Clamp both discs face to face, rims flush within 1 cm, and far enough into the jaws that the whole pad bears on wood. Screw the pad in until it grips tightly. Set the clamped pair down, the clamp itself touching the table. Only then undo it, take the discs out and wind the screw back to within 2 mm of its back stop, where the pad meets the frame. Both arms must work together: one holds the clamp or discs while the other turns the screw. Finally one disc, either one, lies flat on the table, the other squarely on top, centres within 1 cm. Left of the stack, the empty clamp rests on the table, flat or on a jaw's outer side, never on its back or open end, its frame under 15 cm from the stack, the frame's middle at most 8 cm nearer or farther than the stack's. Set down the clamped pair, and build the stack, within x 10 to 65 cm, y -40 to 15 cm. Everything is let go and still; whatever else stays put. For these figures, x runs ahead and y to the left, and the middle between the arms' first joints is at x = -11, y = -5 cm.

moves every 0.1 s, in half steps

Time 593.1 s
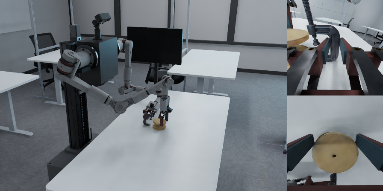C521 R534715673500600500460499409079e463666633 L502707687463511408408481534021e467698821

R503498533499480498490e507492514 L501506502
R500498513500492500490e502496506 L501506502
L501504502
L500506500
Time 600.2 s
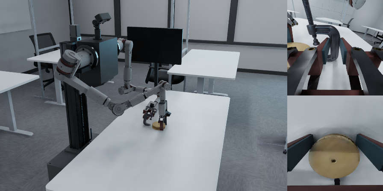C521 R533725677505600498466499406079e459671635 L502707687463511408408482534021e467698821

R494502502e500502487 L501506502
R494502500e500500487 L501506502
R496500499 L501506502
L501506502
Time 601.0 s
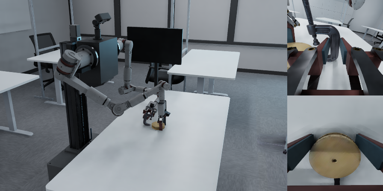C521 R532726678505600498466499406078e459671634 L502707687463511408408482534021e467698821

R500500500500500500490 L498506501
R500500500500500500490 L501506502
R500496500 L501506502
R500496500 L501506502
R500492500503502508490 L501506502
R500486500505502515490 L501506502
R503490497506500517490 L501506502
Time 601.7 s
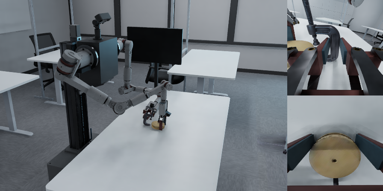C521 R532724677497600499465499406078e462668634 L502707687463511408408482534021e467698821

R504496499508500516490 L500506500
R503500497506500517490 L501506502
R501498497503500509490 L501506502
L501506502
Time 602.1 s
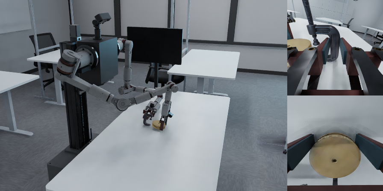C521 R532724676488599503465499406078e466664636 L502707687463511408408482534021e467698821

L501506502
L501506502
L499506503
L498504501
L501506502
L501506502
L501506502
L501506502
L501506502
L501506502
L500504500
L501506502
R491500505 L501506502
R479502507 L501506502
R476502509 L501506502
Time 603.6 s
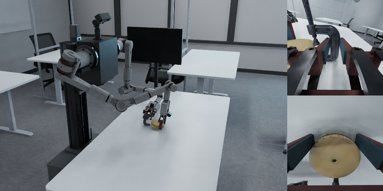C521 R530724678488599504466499406078e464666636 L502707687463511408408482534021e467698821

R476500509 L501506502
R476500509 L501506502
R477502508 L501506502
R479502507 L501506502
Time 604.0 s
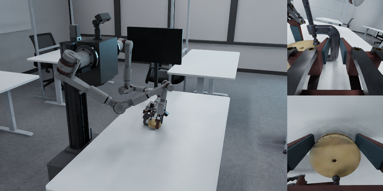C521 R525724680488599504466500406078e462669636 L502707687463511408408482534021e467698821

R481502507501500502490 L501506502
R485500505 L500506500
R489500504501500504490 L500504500
R492502503 L501506502
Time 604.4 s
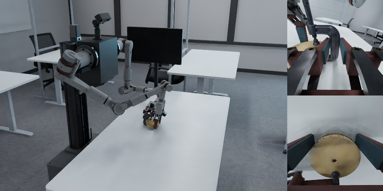C521 R522724681487599504466499406078e460670636 L502707687463511408408481534021e467698821

R496502501 L501506502
R498502501501500502490 L499506503
R500502500 L501506502
Re508492493 L501506502
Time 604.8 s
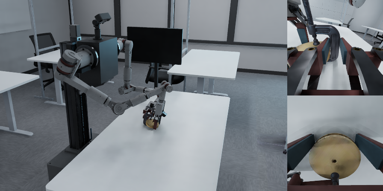C521 R521724681485599505466500406077e460670636 L502707687463511408408482534021e467698821

Re506494494 L501506502
R499500498498500501514 L501506502
L501506502
L501506502
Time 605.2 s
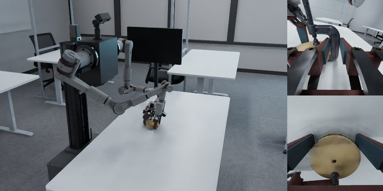C521 R521724681485599504465499406078e461670635 L502707687463511408408482534021e467698821

L501506502
L501506502
L501506502
L500506500
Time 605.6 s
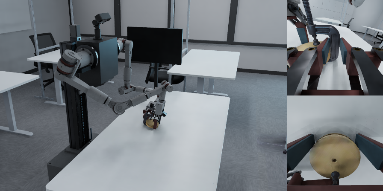C521 R521724681485599505466499406078e461669635 L502707687463511408408482534021e467698821

R506502498 L500506500
R511502496 L501506502
R511488496 L501506502
R508476497 L501506502
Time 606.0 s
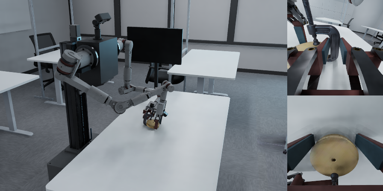C521 R523723679485599504465499406078e462668635 L502707687463511408408481534021e467698821

R508474497 L501506502
R508474497 L501506502
R508474499 L501506502
R506474500499500498486 L501504502
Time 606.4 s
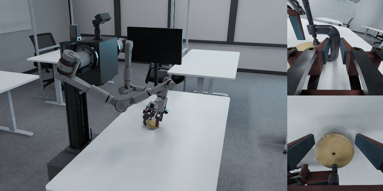C521 R524718679485599504465498406076e464665635 L502707687463511408408481534021e467698821

R502472499499500496486 L499506503
R502472499499500496490 L501506502
R502472499501500496500 L501506502
R502474499 L500506500
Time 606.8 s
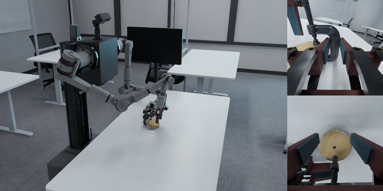C521 R524712680488599504466499406063e465664635 L502707687463511408408482534021e467698821

R502474499499500496486 L501506502
R500472500498500494486 L501506502
R500472500498500494490 L500506500
R501474502 L501506502
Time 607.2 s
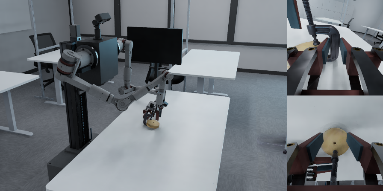C521 R524706680491600503466499406049e466663634 L502707687463511408408481534021e467698821

R501474502499500496500 L501506502
R500472500498500494485 L501506502
R500472500499500496485 L499506503
R500472500499500496491 L499504503
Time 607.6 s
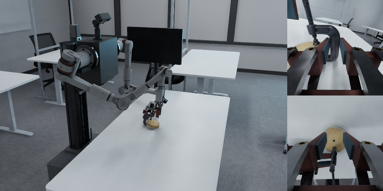C521 R524700679494600501465499406034e467662634 L502707687463511408408482534021e467698821

R500472500498500494500 L501506502
R501474502 L501506502
R499474503499500496485 L501506502
R498472501499500496485 L500506500
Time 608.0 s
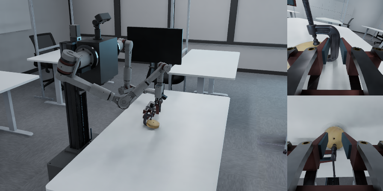C521 R524694679497600500465499406024e469660634 L502707687463511408408482534021e467698821

R498472501499500496491 L501506502
R498472501 L501506502
R499478503499500496500e500498513 L501506502
R494480502499500496488e498500513 L501506502
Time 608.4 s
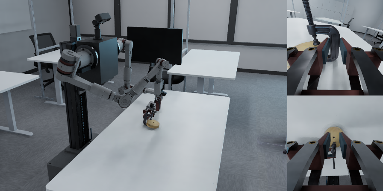C521 R523688679499600499465499406016e470659635 L502707687463511408408482534021e467698821

R489478504502498499488 L501506502
R489476504502500499494 L501506502
R491482503 L500506500
R487490500499500498496 L501506502
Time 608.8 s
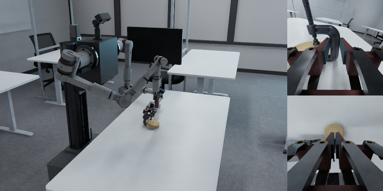C521 R521685680500600499465499406003e470658636 L502707687463511408408481534021e467698821

R480494497 L501506502
R480496497 L501506502
R483496500 L501506502
R485496499 L500506500
